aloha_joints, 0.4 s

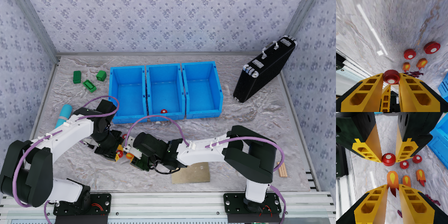R joints 70 104 57 -1 0 0, 160 121 64, 24 62 -75, 94 -35 0, 21. L joints -22 79 45 -56 17 -90, 176 186 68, -11 -27 -96, 94 -35 -1, 29. Camera -164 -2 934, 52 0 -86, -1 -100 0
[-0.382, 1.376, 0.791, -0.985, 0.296, -1.571, 0.31, 1.214, 1.819, 0.996, -0.012, 0.009, -0.003, 0.23]

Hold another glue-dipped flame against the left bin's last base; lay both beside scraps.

[-0.429, 1.401, 0.795, -0.950, 0.294, -1.618, 0.00, 1.214, 1.819, 0.998, -0.012, 0.009, -0.003, 0.00]
